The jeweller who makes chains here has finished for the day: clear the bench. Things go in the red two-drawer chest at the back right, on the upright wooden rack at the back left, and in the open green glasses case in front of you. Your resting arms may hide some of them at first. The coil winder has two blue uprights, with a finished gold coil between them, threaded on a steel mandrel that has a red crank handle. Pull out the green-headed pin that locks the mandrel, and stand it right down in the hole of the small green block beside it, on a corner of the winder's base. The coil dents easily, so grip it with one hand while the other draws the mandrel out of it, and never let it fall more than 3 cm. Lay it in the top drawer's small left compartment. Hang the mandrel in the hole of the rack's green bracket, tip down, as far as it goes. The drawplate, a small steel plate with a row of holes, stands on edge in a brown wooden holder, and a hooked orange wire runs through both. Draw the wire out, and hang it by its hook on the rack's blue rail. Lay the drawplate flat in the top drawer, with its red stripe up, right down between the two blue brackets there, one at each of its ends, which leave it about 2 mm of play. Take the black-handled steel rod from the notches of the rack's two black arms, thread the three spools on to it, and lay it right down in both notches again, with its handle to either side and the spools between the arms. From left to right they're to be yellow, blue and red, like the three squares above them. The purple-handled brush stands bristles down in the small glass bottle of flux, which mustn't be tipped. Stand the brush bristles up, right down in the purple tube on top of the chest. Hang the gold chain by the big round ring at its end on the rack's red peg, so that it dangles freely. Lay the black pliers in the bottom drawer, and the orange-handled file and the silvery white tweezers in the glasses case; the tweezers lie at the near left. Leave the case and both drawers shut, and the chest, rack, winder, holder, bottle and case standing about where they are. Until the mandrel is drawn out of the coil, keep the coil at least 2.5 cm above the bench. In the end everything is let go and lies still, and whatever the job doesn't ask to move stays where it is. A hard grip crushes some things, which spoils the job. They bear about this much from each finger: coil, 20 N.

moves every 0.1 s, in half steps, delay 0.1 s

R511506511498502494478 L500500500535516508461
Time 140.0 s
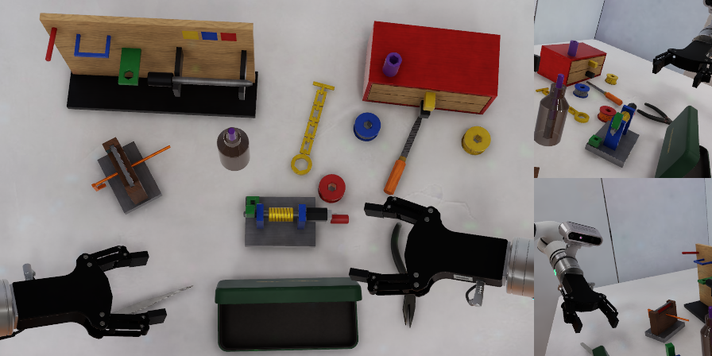C575 R523698287407530521526512596066e578649229 L468709277589542519533470411066e424651227

R524512520493506488478 L500500500569532515461
R530514526493508484487 L500500500577536517474
R530516524493506484500 L498500500577536517493
R536520531493508480500 L496494530546518521500
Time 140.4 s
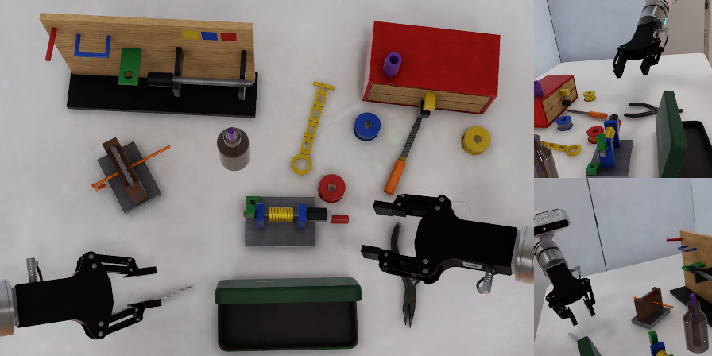C575 R527701292411539523531515594044e579649229 L468709277589542518508526404028e425651227

R543520539490512477500 L496490560514498525500
R536516533493510480500 L504490556507496520500
R536518531495510482500 L506490554505496520500
R543522537492512478500 L501488564506494526500e510502499
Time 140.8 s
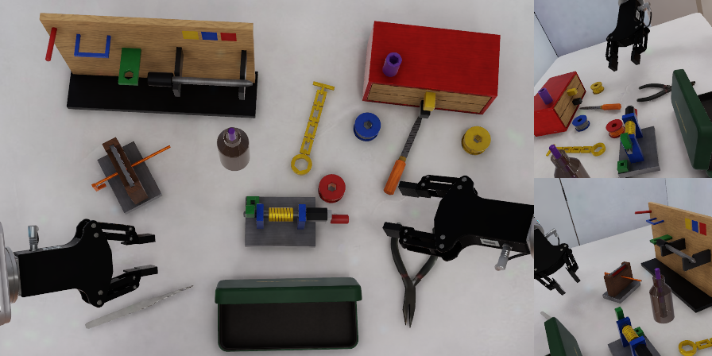C575 R536705300421555527542517589044e581647230 L467707290579556525505534406028e428652227

R538518533493510480500e516492505 L504488556508496522500e502500498
R536516533495512482500e516492505 L500488554508494522500
R545518539495516480500 L495488565508492526500
R538518531495512482500 L502488558507496520500
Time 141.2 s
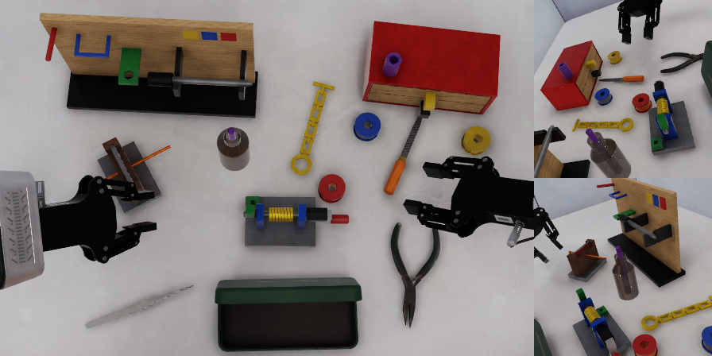C575 R543709306431565531552515584044e582646232 L466705301568566531504539408028e429652228

R538516533495512480500 L502488556507496520500
R543518539494516478500 L501488564508494526500e490492523
R537516535497512482500 L504486558508496522500e483490521
R536516531497512482500 L494486559508494524500
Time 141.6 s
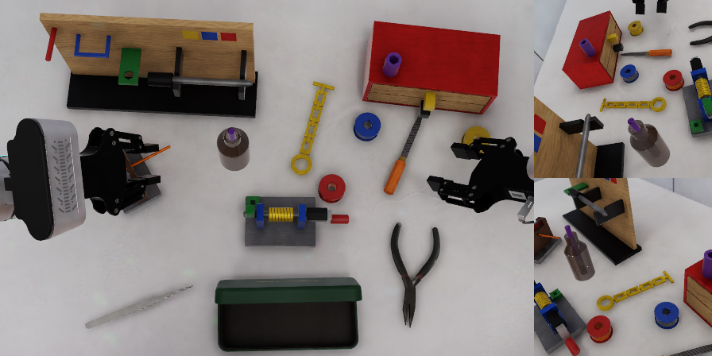C575 R551712313443574534561511578044e583645234 L467702313557574536501543410028e430651233

R540518533497514482500 L492488563508492524500
R536514533499512484500 L502484558509496519500
R521508519499508490500 L502492532505498512500e485488519
R515506515499506492500 L502492526503500510500e479486518
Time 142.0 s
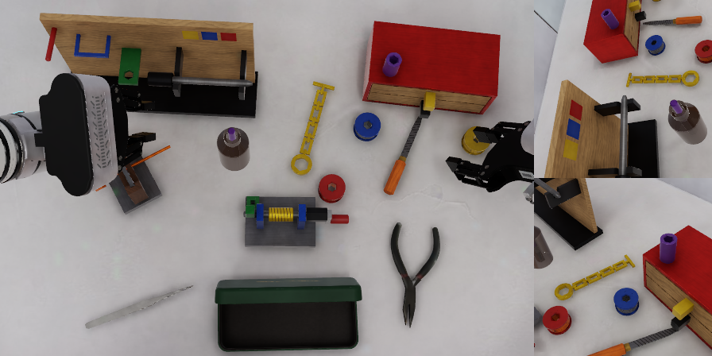C575 R558715319454581537569506572044e582644237 L467700323544580541499546411028e430649239

R517510515499506492500 L492492529503498512500
R515510515499506492500 L496492530505498512500
R513508513499506492500 L502494524505498508500
R509506511500504494500 L501496518502498506500
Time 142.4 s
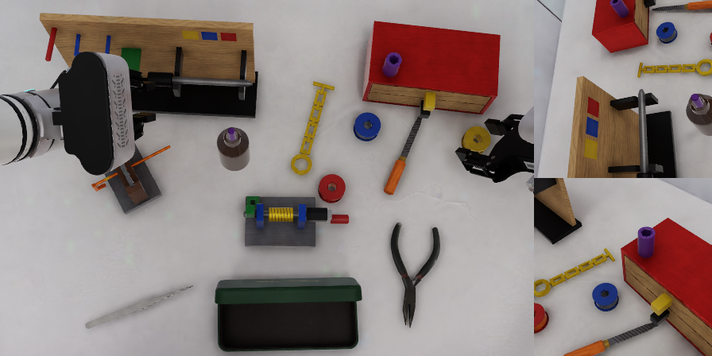C575 R561717321461583539573503568044e582643238 L465699328538581544497549413028e428647242

R507504510500504496500 L503498514500500506500e485488513
R506504506 L503498512500500506500e481488511
R504504506500502496500e508494503 L495494514
R504504506 L497496512502498504500
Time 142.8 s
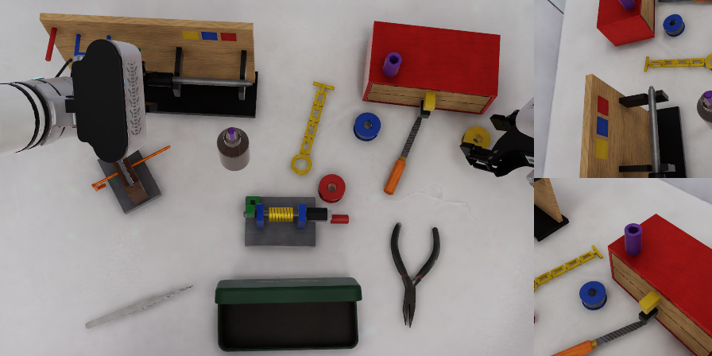C575 R562718323463584539574501567044e582643238 L466699331535582545496549413028e427645244

R511500507500502496500 L499498510
R510502505 L503498510502500504500
R504500504 L502498506
L504498502e492496503
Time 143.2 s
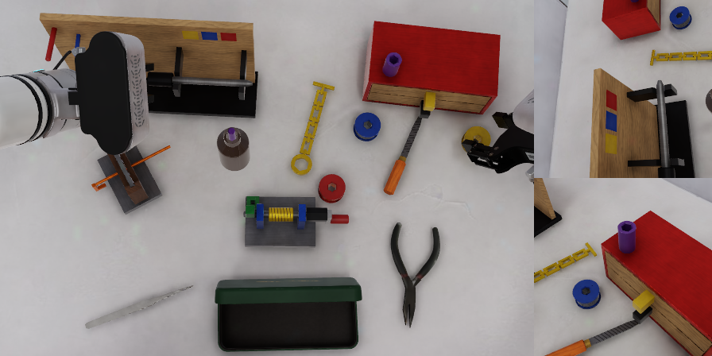C575 R563718323465585539575501566044e583642239 L465698332533583546496550413028e427645245

Le490496501
hold
hold
hold
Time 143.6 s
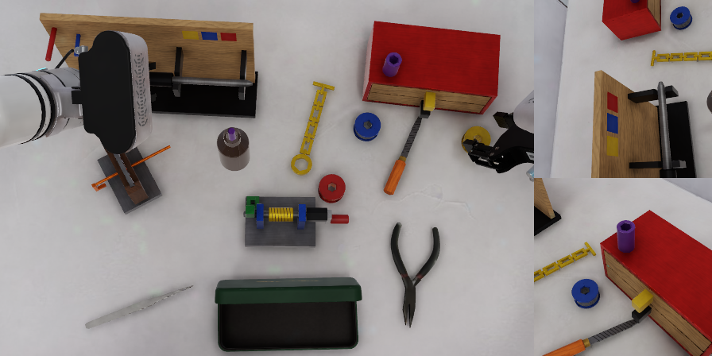C575 R563718323465585539575500566044e583642239 L466698332533583546496550413028e426644246

hold
R498514502 L504510506
R496526504 L509518509
R494526502 L513520509
R490518503 L511514507
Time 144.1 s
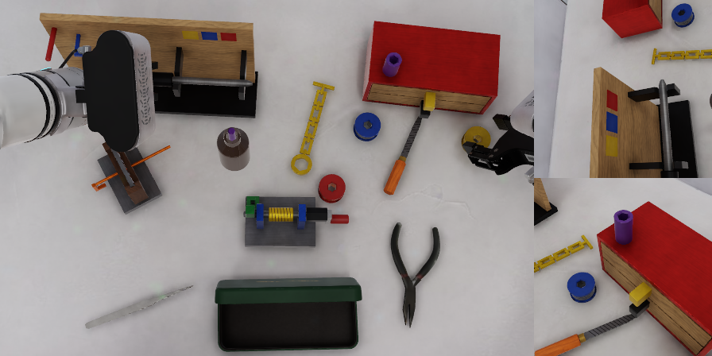C575 R564722324465585539575500567044e582642240 L467701334533583546496549413028e427645246

R492514503 L509512507
R494512502 L506510506
R494510502 L506508504e490494505
R494510502 L506508504e486492505
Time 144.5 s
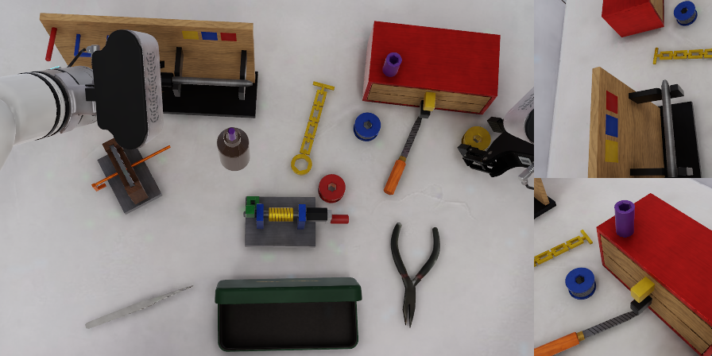C575 R563725324465585539575500566044e581641241 L468703335533583545496549413028e428644247

R494510502 L500506506
R494510500 L500506506
R494506502 L504504506
R494502500 L504502502
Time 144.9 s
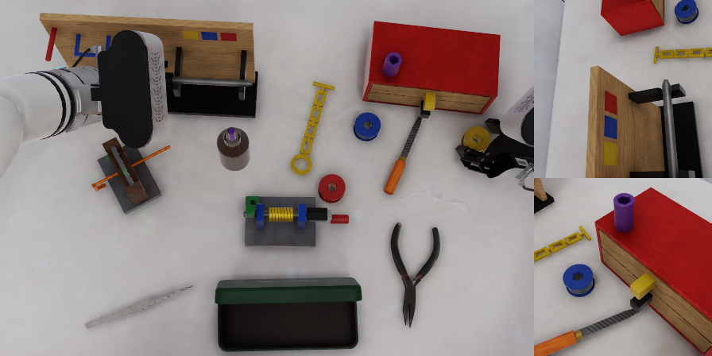C575 R563727324465585539575500567044e581641242 L468704336533583546496549413028e427644247

R496500502
hold
hold
hold
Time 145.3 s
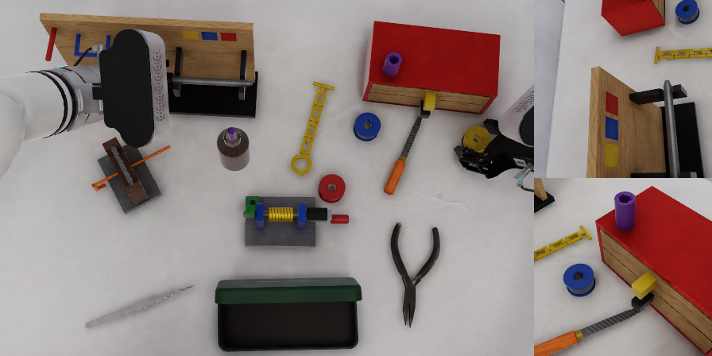C575 R563727324465585539575500566044e580641242 L469704336533583546496550413028e427644247

hold
R498500500500502502460 L500500500500500498472
R498500500500502502460 L500500500500500498472
R500500498500500500469 L498500500500500500485
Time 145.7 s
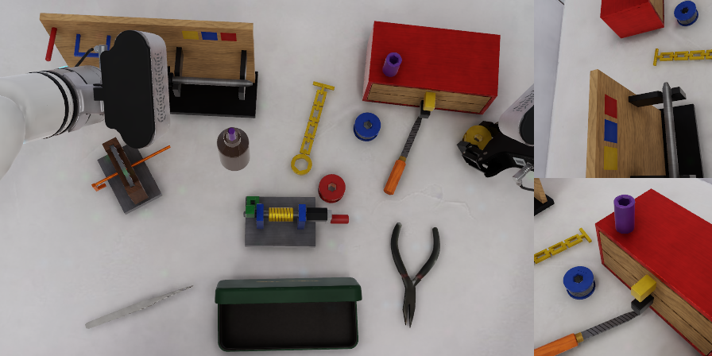C575 R562726325465585540575500566031e580641242 L469704335534582546496550413016e427644247

R500500498500500500470 L498500502500500500485
R500502498500500500470 L498500502500500500485
hold
hold
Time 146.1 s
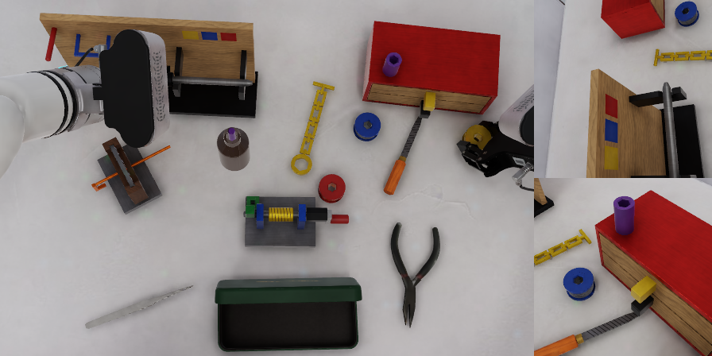C575 R562726325465585540575500566031e581642241 L469704336534582546496550413016e427643248

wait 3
R498470498 L500488500
R496440498 L500474500
R498456500 L502476502
R481472493505500508490 L502480502
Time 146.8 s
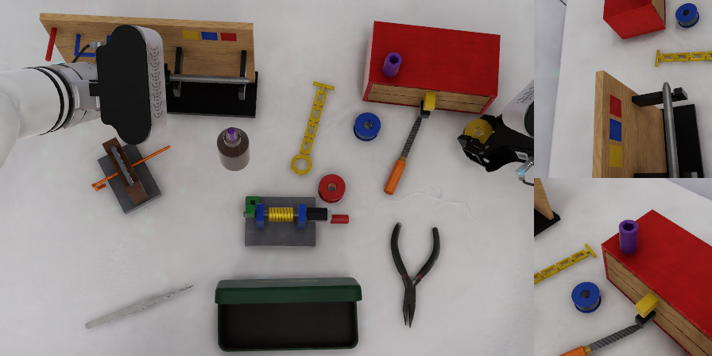C575 R561719325464584540575500566031e581643238 L468701336534582546496550413016e426643248

R457466485507502516490 L502480500
R443460486507502520490 L502476502
R441466484508502522490 L506480498498500498490
R439466484508502524490 L508482493496502498490
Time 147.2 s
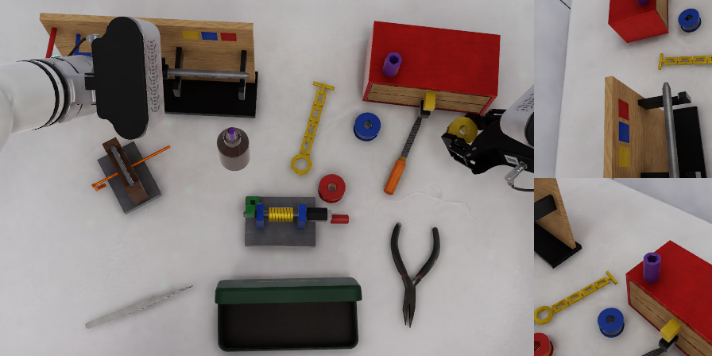C575 R552712322455577545575505566031e580647232 L468698335534583545496549413016e425642249

R435466483508500524490 L512480493494502498490
R435464483510500521490e495516460 L510482493494502496490
R435464483510502521490e497516458 L510482493494502496490
R441464484510502523490 L507484489494502498490
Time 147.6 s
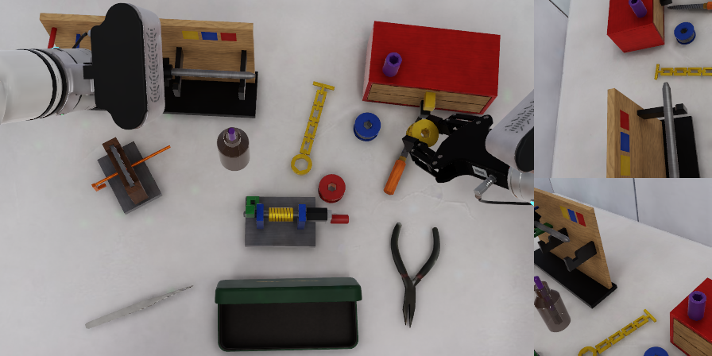C575 R538704319444566550574513566031e577651225 L470695333536584540496544411016e425640252

R441464486510502523490 L511490489492502497490
R435464485508502524490 L513498487490502497490
R435462485508500524490e492508467 L513500487490502497490
R435462485510500523490e500506466 L515500487490502497490
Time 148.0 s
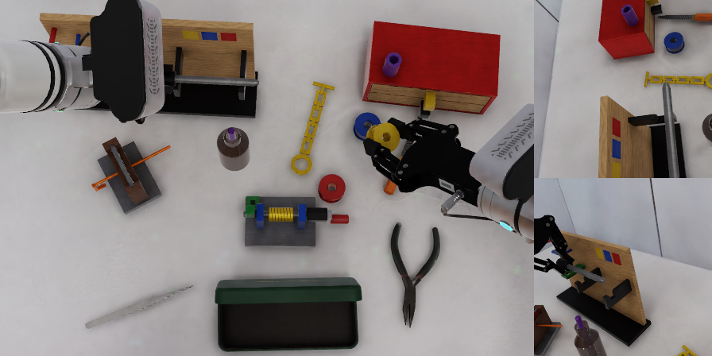C575 R525697315434553554571520567031e573653218 L472695331538586534495538408016e425638255

R445464488510502521490 L513500487490502497490
R443464488508502522490 L513500487492504495490
R459476491473520540490 L515500485490504495490
R486490497438538557490e506500494 L517502481486502495490
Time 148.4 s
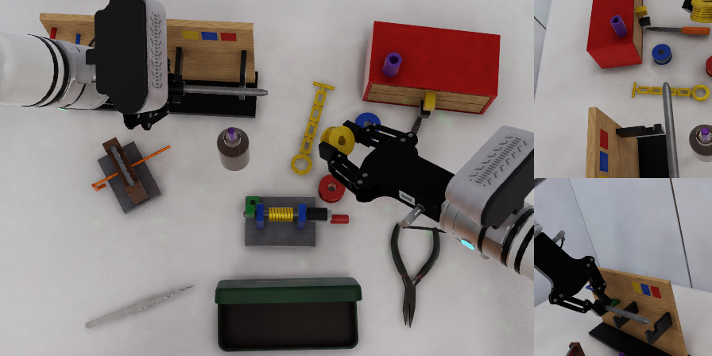C575 R514691313428541556569547555031e570655213 L474696327541588525495530405016e427635258

R502498502428542559490e518496497 L521500480484504495490
R506500502428542555490 L519502481484504495490
R506500502426542557490 L519500483486504495490
R500498500428542557490 L519500481486504495490
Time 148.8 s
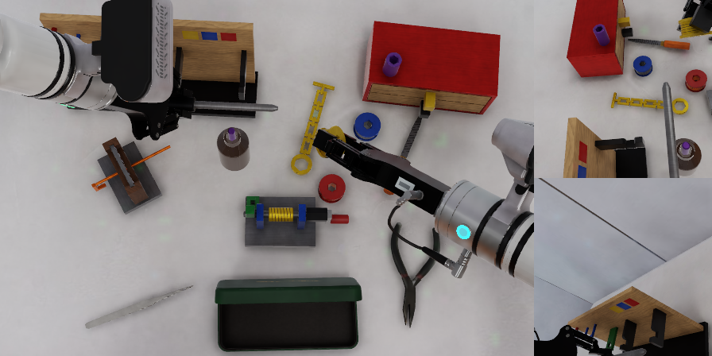C575 R515691313429541557546589494031e571655212 L478697323544589514493518402016e429632261

R498500500428542557490e510498499 L519500481486504495490
R496496500428540559490e518496501 L519500481485504493490
R502500504460522531490 L517500483488504495490
R496502504492506505490 L515500485490504497490
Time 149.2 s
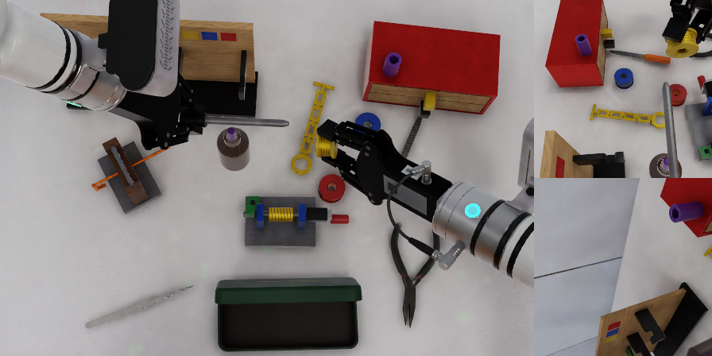C575 R514691313428541557512587453031e571655212 L480698319547588505491510401016e431629264

R490500503 L515498489492502497490
R492500501e530494500 L511498491492502497490
R494500502e542490503 L509500491494502496490
R504502504 L510498493494502496490
